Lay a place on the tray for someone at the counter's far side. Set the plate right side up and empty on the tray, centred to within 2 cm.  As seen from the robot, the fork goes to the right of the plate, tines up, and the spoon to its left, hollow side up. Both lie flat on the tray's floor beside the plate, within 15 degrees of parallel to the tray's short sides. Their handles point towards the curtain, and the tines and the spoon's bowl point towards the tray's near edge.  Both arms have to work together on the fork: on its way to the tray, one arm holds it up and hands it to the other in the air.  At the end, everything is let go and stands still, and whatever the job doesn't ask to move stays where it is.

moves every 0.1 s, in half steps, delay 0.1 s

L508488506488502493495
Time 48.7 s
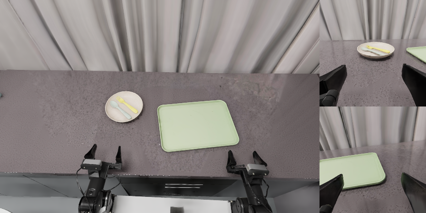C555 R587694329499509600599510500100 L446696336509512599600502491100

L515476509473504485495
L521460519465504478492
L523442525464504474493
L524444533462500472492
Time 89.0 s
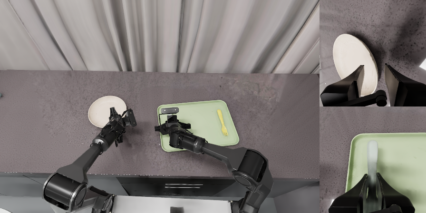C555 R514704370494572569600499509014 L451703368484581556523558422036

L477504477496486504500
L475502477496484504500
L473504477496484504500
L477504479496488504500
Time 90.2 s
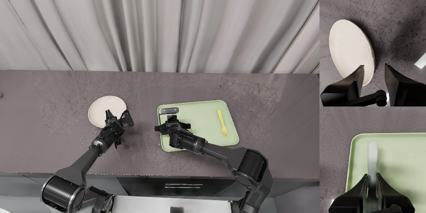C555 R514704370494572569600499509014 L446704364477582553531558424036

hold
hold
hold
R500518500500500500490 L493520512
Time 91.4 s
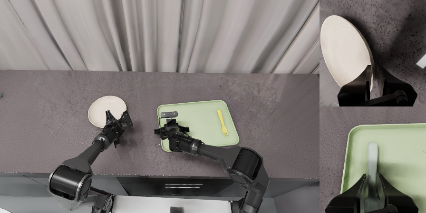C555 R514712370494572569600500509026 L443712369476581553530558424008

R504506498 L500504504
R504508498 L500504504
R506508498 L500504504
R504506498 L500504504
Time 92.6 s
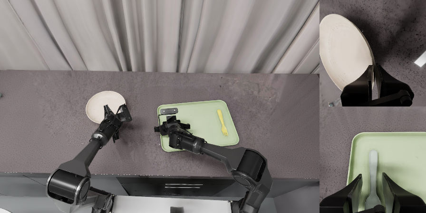C555 R514705370494572569599498510033 L443703370476583551531556423005

R500486500 L502480502
R498486500 L502480502
R498488500 L502482502
R498492500 L502488502
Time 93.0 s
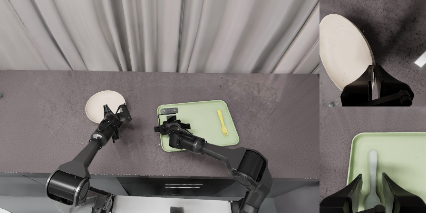C555 R514704370494572569599499510034 L443701370476582552531557424005

R500496500 L500496500
L500498500
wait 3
R525494487 L528502496500508500496
R553488473 L554502491500516500496
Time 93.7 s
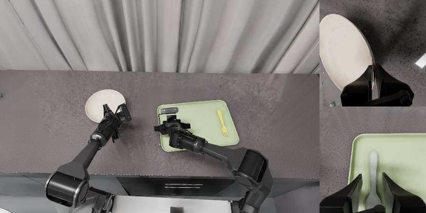C555 R514703369494572569599499510034 L444700370477582553531557424005

R574488464 L573502488500520500496
R555496475 L555502489500514500496
R557500479 L555502487500514502496
R565502478 L563502486500516502496
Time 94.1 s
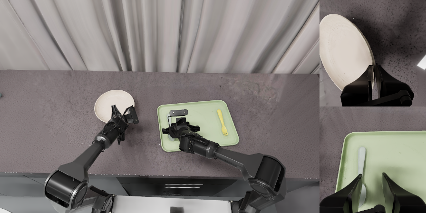C555 R523699364494572569600500509034 L453700368483582554524557421005

R579502476 L577502486500522502496
R559506483498500498500 L558502491500516502496
R561512485498502498500 L560502491500516502496
R567518486 L565506488500518504496
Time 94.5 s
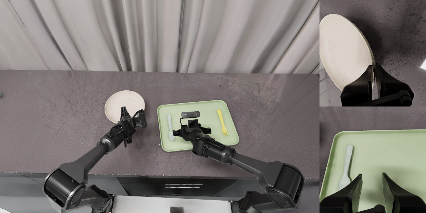C555 R536696360494571570600500509034 L465700366490582556515557420005

R581520485496502496500 L577506488500520504496
R559520489 L560506491500516504496
R557520489496502498500 L560506491500516504496
R563520488 L565506488500518504496
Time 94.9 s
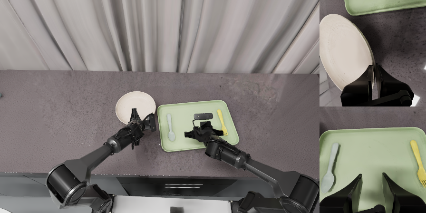C555 R547696358496571570600499506034 L475700364495582557507558419005

R577522486496502498500 L577506488500520504496
R555522489 L560506491500516502496
R554524491494500498500 L560506491500516502496
R560524491494500500500 L565504488500518504496
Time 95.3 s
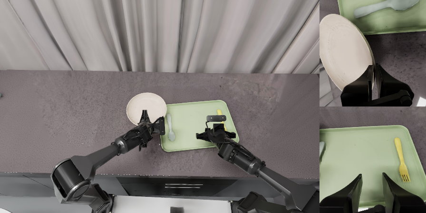C555 R561695355498571571600499504034 L487700362501582557498557418005

R571522488494502500500 L579504488500522504496
R548522491 L559504489500516502496
R548522493 L559504489500518504496
R554520495496498504500 L567504486500520504496
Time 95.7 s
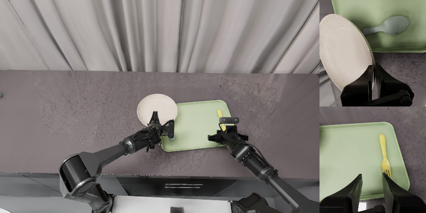C555 R572695353501572570600498501034 L497701360506582557490557419005

R566518494496500504500 L581502483500524502496
R542516500 L561502487500518502496
R542504502 L561502485500518502496
R550492503502502506500 L569502484502520502496
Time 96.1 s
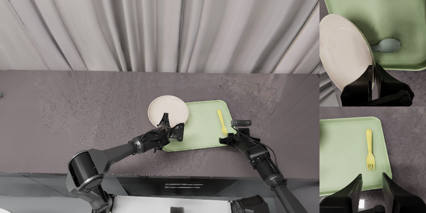C555 R584695349502574568600497500034 L509701358512582556481557420005

R564486502502502506500 L583500481502524500496
R544490508502504508500 L563500484500520500496
R545474512504504508500 L565498484500520500496
R551462513505506510500 L573496484502522498496
